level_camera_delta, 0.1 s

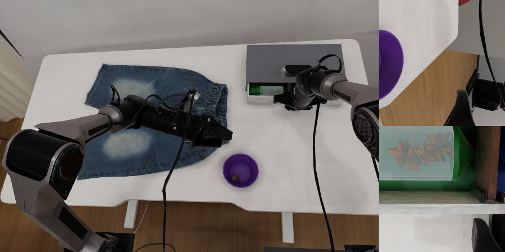R 219 821 430, 2 98 20, 100 0 -10, 22. L -12 650 265, 88 45 -18, 45 -89 -5, 53. Camera 856, -13 90 42, 99 14 0

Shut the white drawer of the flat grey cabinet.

R503499525500500500478 L500500500500500500501
